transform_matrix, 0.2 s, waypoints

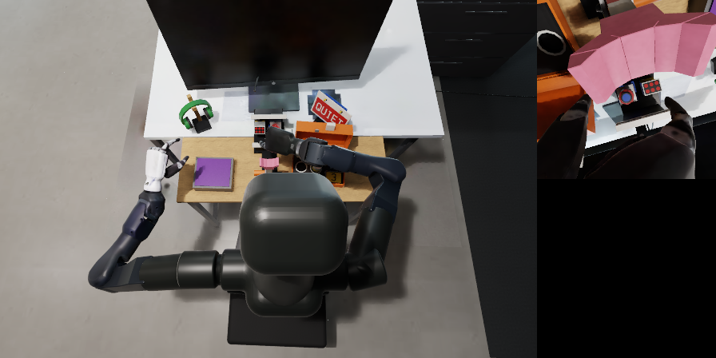R 432 11 173, 48 7 -88, 20 96 19, 85, tips 18 70 175, 19 169 185, 0 92 117, -19 97 119, -36 103 117. L 387 322 246, 66 -70 -28, 59 25 77, 58, tips -5 84 166, -4 156 177, 10 97 113, 24 100 112, 41 104 109. Camera -16 19 1138, 31 1 -95, 0 -100 -1
right matrix: -0.857 0.199 0.475 0.432 0.264 0.962 0.073 0.011 -0.443 0.188 -0.877 0.173; gripper: 0.085; thumb: 0.018 0.070 0.175; index: 0.019 0.169 0.185; middle: 0.000 0.092 0.117; ring: -0.019 0.097 0.119; little: -0.036 0.103 0.117
left matrix: 0.463 0.589 0.663 0.387 0.672 0.254 -0.695 0.322 -0.578 0.767 -0.278 0.246; gripper: 0.058; thumb: -0.005 0.084 0.166; index: -0.004 0.156 0.177; middle: 0.010 0.097 0.113; ring: 0.024 0.100 0.112; little: 0.041 0.104 0.109

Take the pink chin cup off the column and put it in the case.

right matrix: -0.907 0.118 0.404 0.396 0.156 0.986 0.063 0.020 -0.391 0.120 -0.912 0.220; gripper: 0.090; thumb: 0.018 0.071 0.175
left matrix: 0.462 0.589 0.663 0.386 0.674 0.253 -0.694 0.323 -0.577 0.767 -0.280 0.246; gripper: 0.063; thumb: -0.005 0.085 0.166; index: -0.004 0.155 0.177
